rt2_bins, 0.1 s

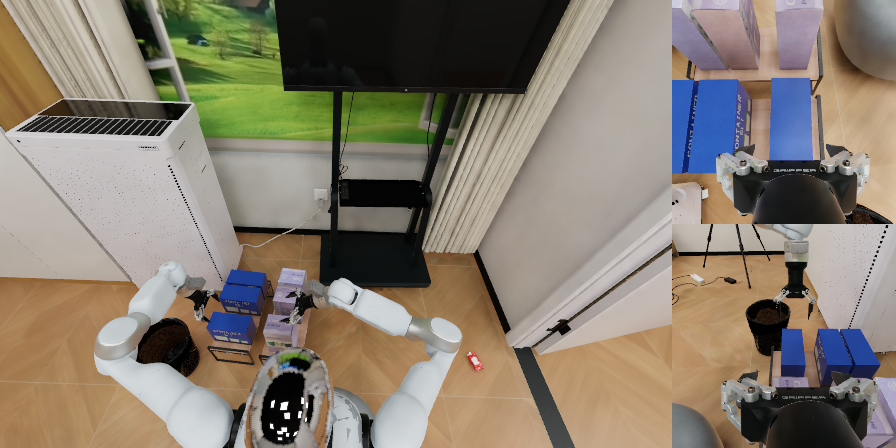R 439 155 521, 4 78 -62, 100 -4 0, 102. L 478 486 374, -1 -30 -95, -100 5 0, 101. Camera -103 -58 1593, 70 2 -72, 6 -100 3

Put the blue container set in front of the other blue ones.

0 128 128 128 128 128 128 0 128 128 128 128 128 128 0
